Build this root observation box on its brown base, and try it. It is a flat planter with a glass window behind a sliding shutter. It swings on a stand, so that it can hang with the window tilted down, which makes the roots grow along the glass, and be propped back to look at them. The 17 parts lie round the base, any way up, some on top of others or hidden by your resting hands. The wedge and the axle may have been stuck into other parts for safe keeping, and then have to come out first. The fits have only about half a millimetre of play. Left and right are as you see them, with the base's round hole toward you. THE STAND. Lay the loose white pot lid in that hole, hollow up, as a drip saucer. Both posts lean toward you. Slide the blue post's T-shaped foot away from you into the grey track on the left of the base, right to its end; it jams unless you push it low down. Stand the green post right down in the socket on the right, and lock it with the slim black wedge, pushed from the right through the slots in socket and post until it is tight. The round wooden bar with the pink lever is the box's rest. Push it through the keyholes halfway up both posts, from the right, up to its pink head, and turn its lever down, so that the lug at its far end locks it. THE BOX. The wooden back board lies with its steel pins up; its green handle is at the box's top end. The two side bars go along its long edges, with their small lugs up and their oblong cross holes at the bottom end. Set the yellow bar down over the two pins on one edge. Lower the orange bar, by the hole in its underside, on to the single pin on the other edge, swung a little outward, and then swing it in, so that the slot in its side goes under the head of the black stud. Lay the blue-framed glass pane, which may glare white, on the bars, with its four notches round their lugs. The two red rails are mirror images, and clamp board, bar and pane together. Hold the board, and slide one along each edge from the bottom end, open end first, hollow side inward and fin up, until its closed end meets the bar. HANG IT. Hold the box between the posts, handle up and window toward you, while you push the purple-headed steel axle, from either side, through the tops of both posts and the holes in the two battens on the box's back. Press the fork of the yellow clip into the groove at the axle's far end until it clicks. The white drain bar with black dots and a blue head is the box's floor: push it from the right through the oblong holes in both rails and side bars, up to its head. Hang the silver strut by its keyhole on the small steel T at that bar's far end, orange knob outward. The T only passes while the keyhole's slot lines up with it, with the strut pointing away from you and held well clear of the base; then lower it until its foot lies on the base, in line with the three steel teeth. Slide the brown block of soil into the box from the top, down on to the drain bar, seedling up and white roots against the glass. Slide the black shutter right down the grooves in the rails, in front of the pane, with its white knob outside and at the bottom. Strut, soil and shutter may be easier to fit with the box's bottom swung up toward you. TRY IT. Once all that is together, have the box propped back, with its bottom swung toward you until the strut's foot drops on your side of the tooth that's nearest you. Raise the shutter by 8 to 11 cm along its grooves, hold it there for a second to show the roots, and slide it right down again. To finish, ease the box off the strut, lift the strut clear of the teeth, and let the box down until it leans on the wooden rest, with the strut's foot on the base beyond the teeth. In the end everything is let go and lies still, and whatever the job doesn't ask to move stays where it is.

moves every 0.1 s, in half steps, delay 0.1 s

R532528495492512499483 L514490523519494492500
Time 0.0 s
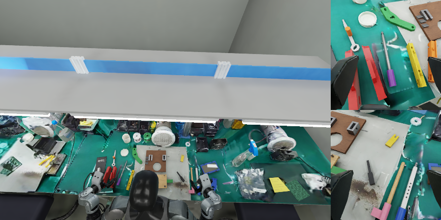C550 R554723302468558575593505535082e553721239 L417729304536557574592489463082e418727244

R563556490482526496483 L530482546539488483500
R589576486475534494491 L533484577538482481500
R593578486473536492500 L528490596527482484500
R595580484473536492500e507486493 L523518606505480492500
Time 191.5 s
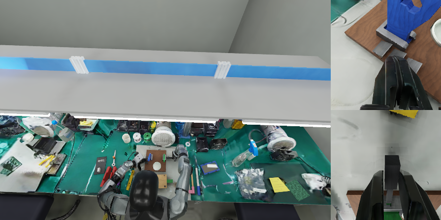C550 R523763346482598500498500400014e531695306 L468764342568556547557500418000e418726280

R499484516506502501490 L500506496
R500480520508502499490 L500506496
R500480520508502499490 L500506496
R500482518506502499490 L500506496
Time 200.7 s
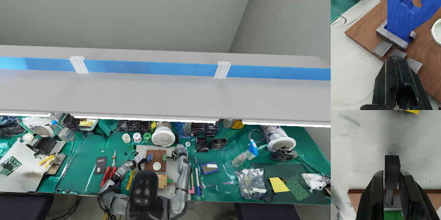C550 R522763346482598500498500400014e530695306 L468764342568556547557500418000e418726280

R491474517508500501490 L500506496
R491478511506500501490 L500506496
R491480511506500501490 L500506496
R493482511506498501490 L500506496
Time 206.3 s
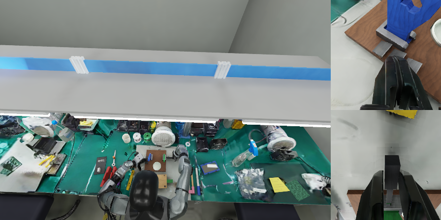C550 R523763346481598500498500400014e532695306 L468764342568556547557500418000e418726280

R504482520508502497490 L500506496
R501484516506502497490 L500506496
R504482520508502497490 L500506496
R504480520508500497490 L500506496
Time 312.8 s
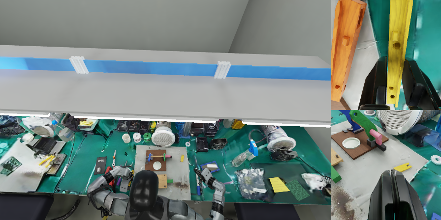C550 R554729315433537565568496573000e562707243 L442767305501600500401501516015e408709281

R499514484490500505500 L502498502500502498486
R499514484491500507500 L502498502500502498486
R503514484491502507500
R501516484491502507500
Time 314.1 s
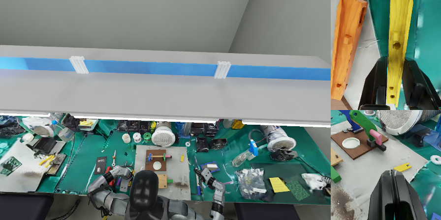C550 R554729315433536565568496573000e562707243 L442767306502600499401502516015e409709281

R499514484488500505500
R500516482489500507500
R500516482489500507500
R501516484491502507500
R501514484491502507500
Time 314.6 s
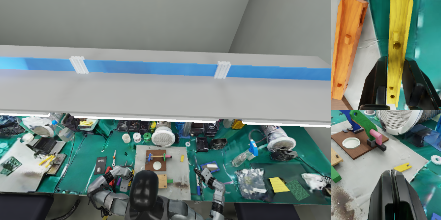C550 R553729315433537565568496573000e562707243 L442767306502600499401502517015e408708281

R499514484491500507500
R499514484491500507500
R501514484490500505500
R501516484490500505500 L500480500
R501516484489502507500 L500460500
R501516484489502507500 L502448498
R498516482489500507500 L504446496
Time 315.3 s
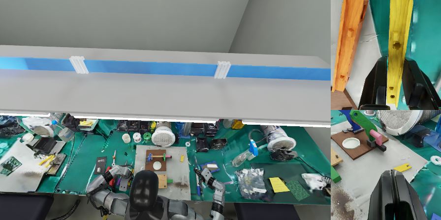C550 R553729315433536565568496573000e562707243 L442763306502600500401502517015e408706281

R498514482491500507500 L508454503497522494490
R498514482490500505500 L511462509499546492490
R499514484490500505500 L511468515499560494490
R501516484489500507500 L509474515498564500490
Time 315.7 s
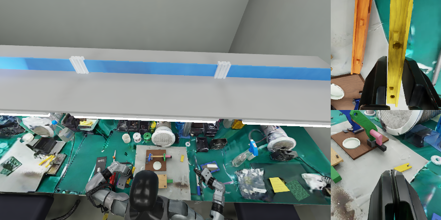C550 R553729315433537565568496573000e562707243 L444754308505600501406504533015e409702284

R501516484491502507500 L514476519498564504490
R501516484489502507500 L518478519497564508490
R498516482488500505500 L528480520497564512490e548470564
R500514482488500505500 L540482521497562516490
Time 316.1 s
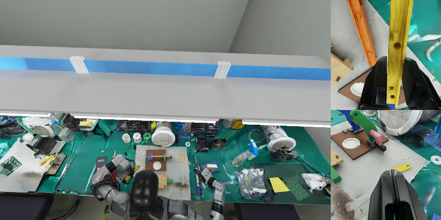C550 R553729315433536565568496573000e562707243 L448748313505600502427502568015e415700294

R500514482490500505500 L554488519498560522490
R501514484491500507500 L564494519498558526490
R501514484491500507500 L585500509494554525490
R501516484491502507500 L597500512498548522490
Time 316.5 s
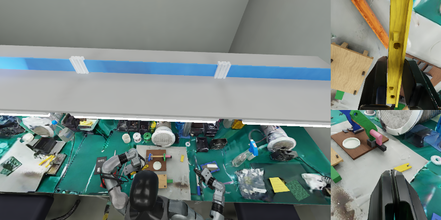C550 R553729315433536565568496573000e562707243 L462743316496600502461497592015e430689306

R499516484489502507500 L609510503497540512490
R499516484489500507500 L611518502500534504490
R498516482488500505500 L604540491501528490490
R500516482488500505500 L599556485504524478490
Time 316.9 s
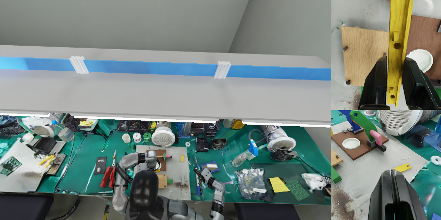C550 R553729315433536565568496573000e562707243 L482746314490600500488499599015e452687311

R500516482488500505500 L561542491504512482490e522522500
R501514484491500507500 L532516501507506489490e512498499
R501514484491500507500 L509500509506502497490
R501514484491500507500 L504500504
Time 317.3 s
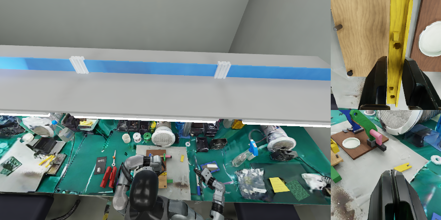C550 R554729315433537565568496573000e562707243 L492752312499600501495499600015e457690311

R499516484488502505500 L503498506
R499516484490502505500 L503498508
R499516484489500507500 L503498508
R501514484491500507500 L503498510
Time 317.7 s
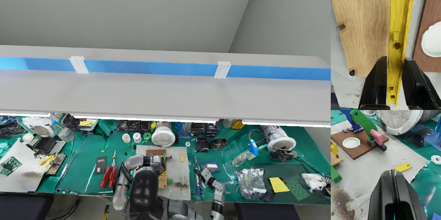C550 R553729315433537565568496573000e562707243 L492752311499600500496500600015e457690311

R501514484489500507500 L503498510
R499516484489500507500 L503498510
R501516484491500507500 L503498508
R501516484491500507500 L503498508
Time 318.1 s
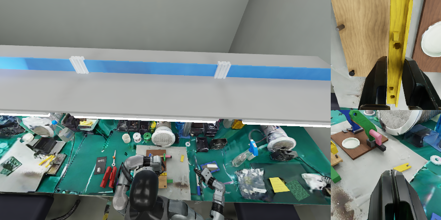C550 R554729315433537565568496573000e562707243 L492752312499600500496500600015e457690311

R498516482490500505500 L503498506
R498516482489500507500 L503498506
R498516482489500507500 L503498506
R499516484489502507500 L503498506
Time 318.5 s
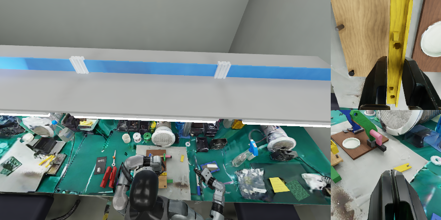C550 R553729315433536565568496573000e562707243 L492752312499600500496500600015e457690311

R501516484489502507500 L503498506
R499516484489500507500 L503500506
R501514484491500507500 L502504504
R501516484491502507500 L502506504
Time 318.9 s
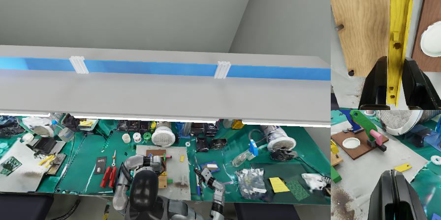C550 R553729315433536565568496573000e562707243 L492752312499600501496499600015e457690311

R501516484490502505500 L502508504e506482497
R498516482488500505500 L502510502e506480497
R498516482488500505500 L502510502
R500516482489500507500 L502512496
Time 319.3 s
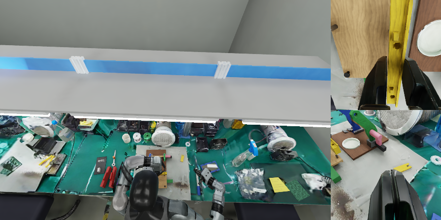C550 R553729315433536565568496573000e562707243 L492753313499600503496497600015e458688310

R500516482489500507500 L502508500
R501516484489502507500 L502508500
R501514484491502507500 L502510500e504492498
R499514484491500507500 L502506500e504490498
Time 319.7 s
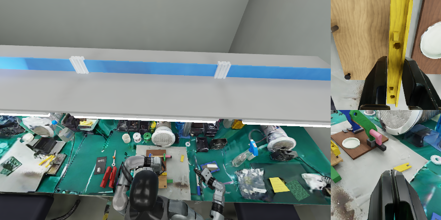C550 R554729315433537565568496573000e562707243 L492754312499600502496498600015e458688310

R499514484491500507500
R499514484491500507500
R501514484490500505500
R501514484491500507500
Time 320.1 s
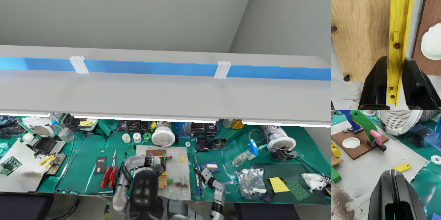C550 R553729315433536565568496573000e562707243 L492755312499600502496498600015e458687310

R501516484489500507500
R501516484488502505500
R499516484488502505500
R498516482489500507500
R501514484491500507500
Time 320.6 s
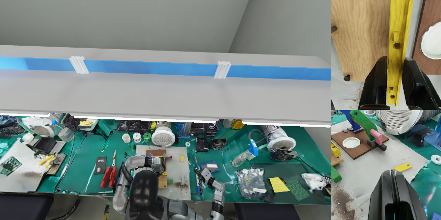C550 R553729315433537565568496573000e562707243 L492755312499600502496498600015e459687310

R501514484491500507500
R499514484490500505500
R499514484490500505500
R499514484491500507500
R501514484491500507500
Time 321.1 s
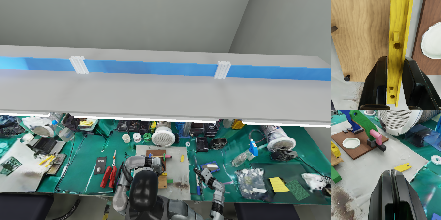C550 R553729315433537565568496573000e562707243 L492755312499600502496498600015e459687310

R501514484491500507500
R501516484489502507500
R499516484488502505500
R499516484489500507500
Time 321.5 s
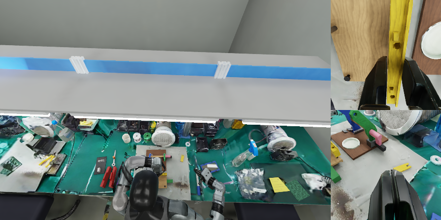C550 R554729315433536565568496573000e562707243 L492755312499600502496498600015e459687310

R499514484491500507500
R501514484491500507500
R500516482490500505500
R500516482488500505500
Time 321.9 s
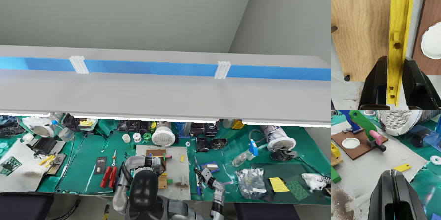C550 R553729315433536565568496573000e562707243 L492755312499600502496498600015e459687310

R500516482488500505500
R500516482489502507500 L500502500498498500490
R501516484489502507500 L498502498
R499516484489500507500
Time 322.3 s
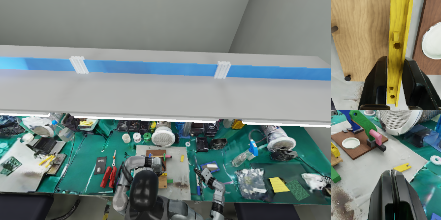C550 R553729315433537565568496573000e562707243 L492755312499600502496498600015e459687310

R501514484489500507500
R501514484491500507500
R501516484491502507500
R499514484491500507500
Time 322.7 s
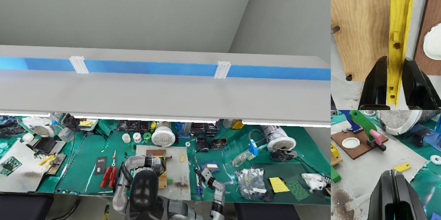C550 R554729315433537565568496573000e562707243 L492755312499600501496499600015e459687310

R498514482491500507500
R498514482489500507500
R499514484490500505500
R499516484490500505500
R501516484489500507500
R500516482489500507500
R500516482488502505500
R498516482488500505500
R499514484491500507500
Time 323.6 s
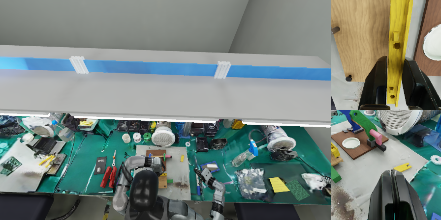C550 R554729315433536565568496573000e562707243 L492755312499600501496499600015e459687310

R501514486491502507500
R501514484491502507500
R501516484489500507500
R501516484489500507500
R501516484489500507500 L500500502
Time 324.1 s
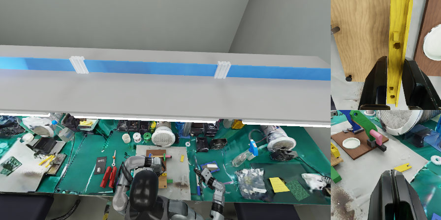C550 R554729315433536565568496573000e562707243 L492755312499600501496499600015e459687310

R498516482488500505500 L500500504
R498516482490500505500 L500500504
R499512488492500505500 L500500504
R499508490494500505500 L500500504
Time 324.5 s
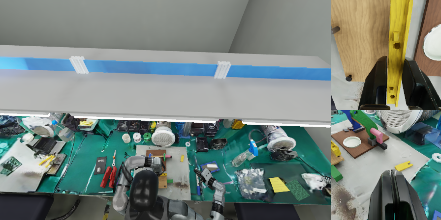C550 R554730314433537564568498573000e562707243 L492755312499600501496499600015e459687310

R499510490494500505500
R499510490494502505500
R499510490494502505500
R499510488492500505500
R499508488492500505500
R499510488492500505500
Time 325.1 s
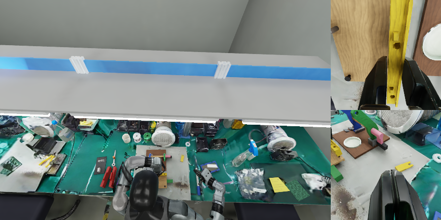C550 R553730314433537564568498573000e562707243 L492755312499600501496499600015e459687310

R501510490494502505500
R501508490494502505500
R499508490494500505500
R499510488494500505500
R499508490494500503500 L500502500
R501508490494500503500 L500504500
R501510490492500505500 L500506500
R501510490492500505500 L500506500
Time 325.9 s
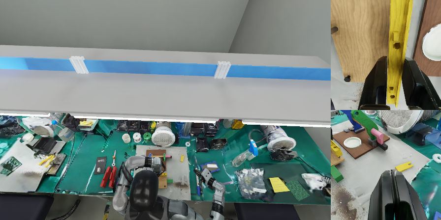C550 R553730314433537564568498573000e562707243 L492756312499600501496499600015e459688310

R501510490494502503500 L502506500
R499510490494502503500 L502506500502500498490
R497508490494500503500 L502508502
R499508490494500505500 L500508500
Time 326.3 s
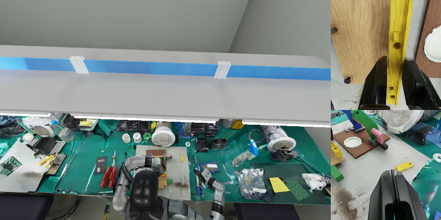C550 R553730314433537564568498573000e562707243 L492757312499600501496499600015e459688310

R501508490492500505500 L500506500
R501508490494500505500
R501510490494502505500
R499508490494502505500
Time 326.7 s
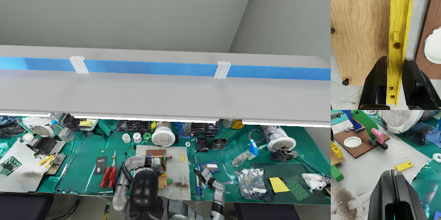C550 R553730314433537564568498573000e562707243 L492758312500600501495499600015e459689310

R499508490494500503500
R499508490494500503500
R501508490494502503500
R501508490494502503500
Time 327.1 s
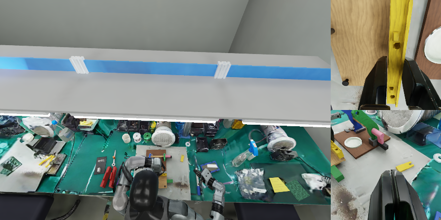C550 R553730314432537564568498573000e562707243 L492758312500600501495499600015e459689310

R501508490494500505500
R501508490494500505500
R501510490494500505500
R501510490494500505500
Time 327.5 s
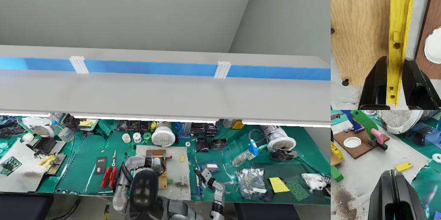C550 R553729314433537564568498573000e562707243 L492758312500600501495499600015e459689310

R501510490492502503500
R499510490492502503500
R499510490492500505500
R501506492494500505500
